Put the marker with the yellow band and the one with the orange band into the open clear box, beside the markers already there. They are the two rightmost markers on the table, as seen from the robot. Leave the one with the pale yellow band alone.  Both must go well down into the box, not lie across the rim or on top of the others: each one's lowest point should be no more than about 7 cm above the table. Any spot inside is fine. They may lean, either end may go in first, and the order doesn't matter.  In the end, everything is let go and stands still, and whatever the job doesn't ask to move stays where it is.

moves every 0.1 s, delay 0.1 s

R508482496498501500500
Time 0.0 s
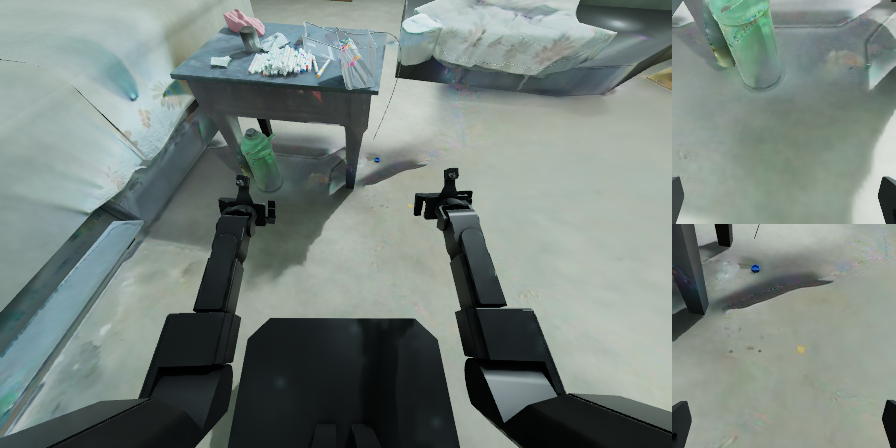C560 R576631349512553584599487494099e578608231 L438636349492556582599514500099e431608232

R515464492496502501500 L497502499
R522444492498504502500 L497502499
R527440491496506501500 L497502499
R523442490495506502500 L497502499
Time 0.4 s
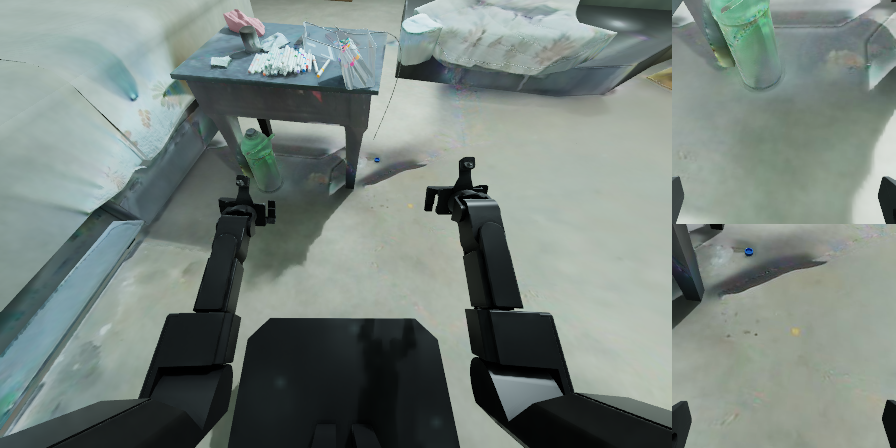C560 R583617342515566573599490489099e581606233 L438636349492556582599514500099e431608232

R520438494496506502500 L497502499
R521436494496506502500 L498502499
R520438492496506502500 L498502499
R520440489495506502500
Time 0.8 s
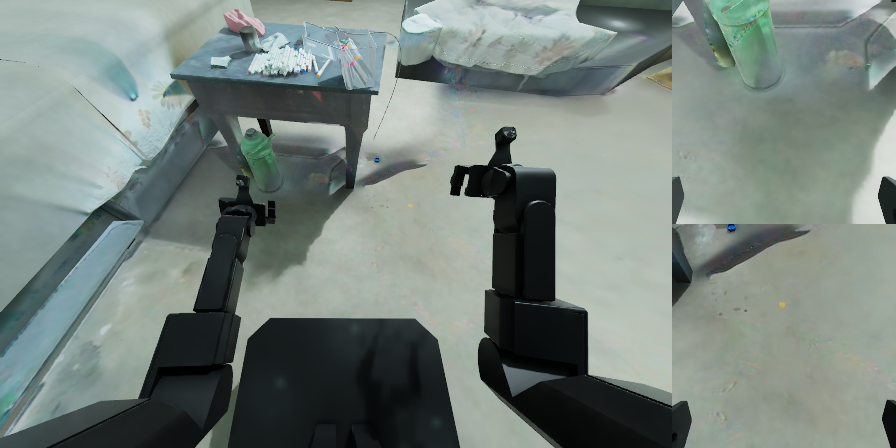C560 R589599338518575564598492482099e590601239 L438636349492556582599514500099e431608232

R519441488494506503500
R519441489495506503500
R528446477487504494500e652323528
R528446470484506496500e603327523
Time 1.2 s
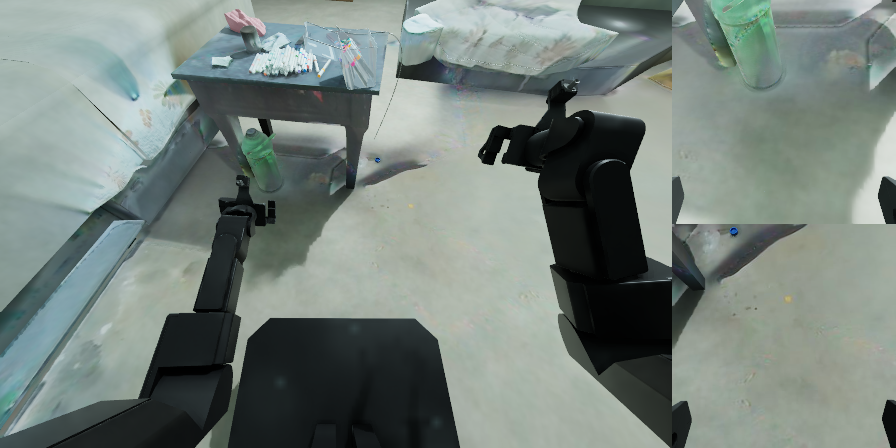C560 R593577335513581557597502474099e621566248 L438636349492556582599514500099e431608232

R529443467485507498500e562349510
R529442468488507499500e535377495
R524442476493506499500
R514450479495503500500
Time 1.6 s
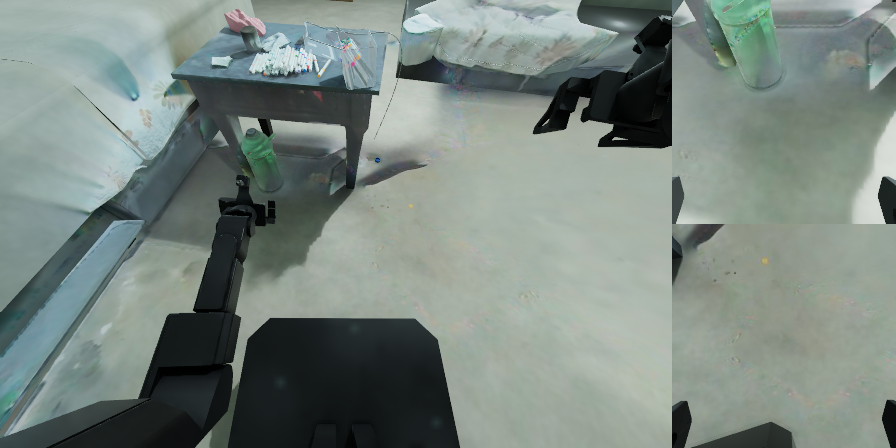C560 R602556324515589542594501465099e640525250 L438636349492556582599514500099e431608232

R511453480497501500500
R511470487
R507489496
R500509497497500499500
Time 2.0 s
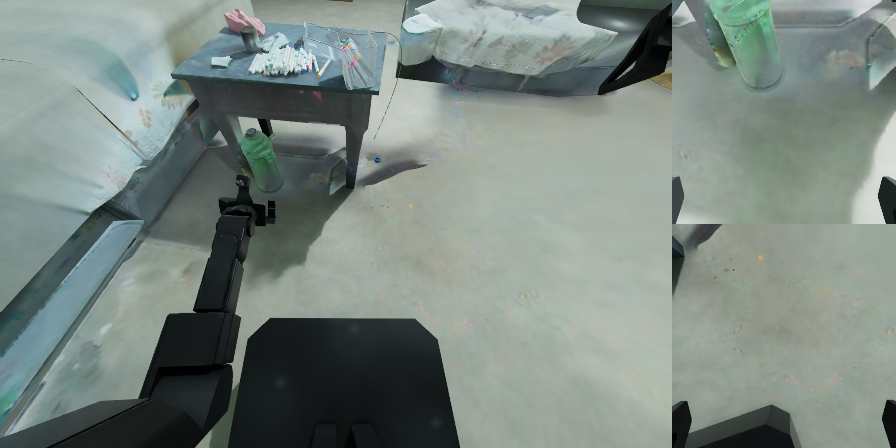C560 R604543320515590541593501464099e641509245 L438636349492556582599514500099e431608232

R500506497
R500502499
hold
hold
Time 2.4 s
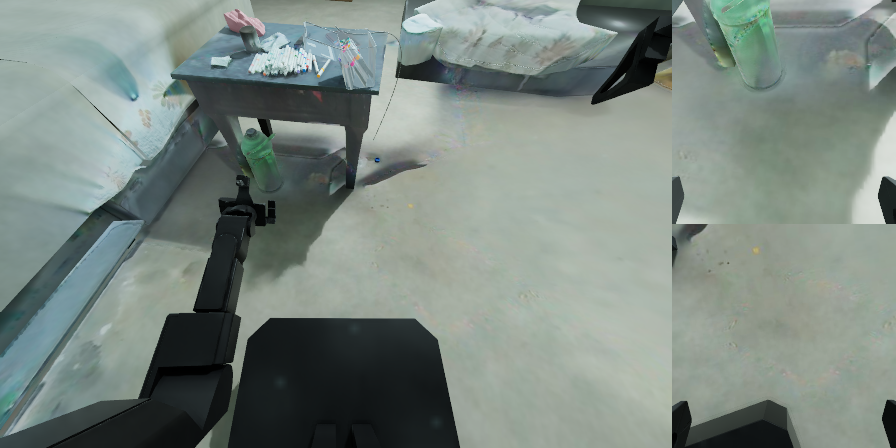C560 R604545319515591539593500464099e641509246 L438636349492556582599514500099e431608233

B505501502
B510502504
B515503506
B519504506
B520505507
B520505507
